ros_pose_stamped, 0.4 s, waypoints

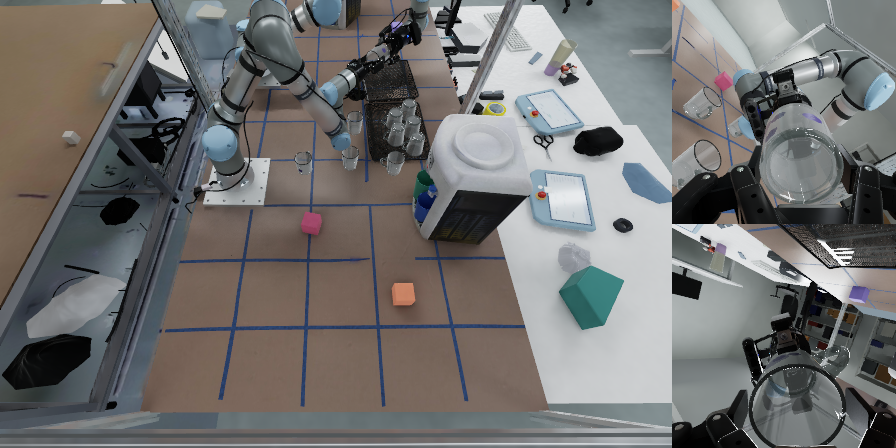R 582 46 285, 64 77 0, -73 61 -31, 87. L 604 73 282, -64 -77 0, -41 34 85, 66. Camera 432 -1123 1004, -2 48 -88, 100 0 -2
right_pose: {position: {x: 0.5819, y: 0.0458, z: 0.2847}, orientation: {x: -0.397, y: 0.586, z: 0.199, w: 0.678}}
right_gripper: {position: 0.0869}
left_pose: {position: {x: 0.6044, y: 0.0727, z: 0.2825}, orientation: {x: 0.573, y: -0.413, z: -0.047, w: 0.706}}
left_gripper: {position: 0.0658}

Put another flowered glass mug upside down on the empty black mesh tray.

right_pose: {position: {x: 0.5548, y: 0.0077, z: 0.2810}, orientation: {x: -0.412, y: 0.626, z: 0.196, w: 0.632}}
right_gripper: {position: 0.0873}
left_pose: {position: {x: 0.6334, y: 0.1032, z: 0.2749}, orientation: {x: 0.622, y: -0.402, z: -0.083, w: 0.667}}
left_gripper: {position: 0.0262}
